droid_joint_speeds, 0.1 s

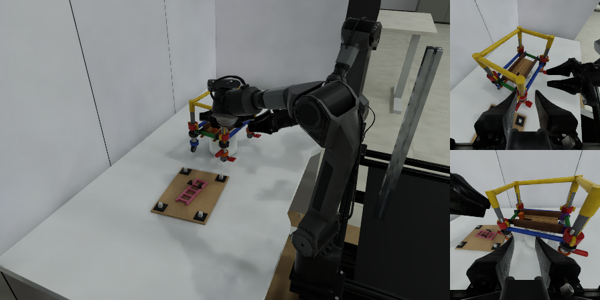R joints 73 94 -33 72 -57 -28, 267 -46 129, 91 25 -32, 22 -97 -11, 39. L joints -22 86 -60 -56 41 80, 312 53 181, 29 -72 -63, -92 -39 2, 34. Camera -31 842 643, 34 -77 -55, -91 -41 0

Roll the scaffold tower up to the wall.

[-0.17, -0.61, 0.28, 0.15, 0.11, -0.51, 0.61, -0.01, 0.00, 0.00, 0.00, 0.01, -0.03, 0.65]
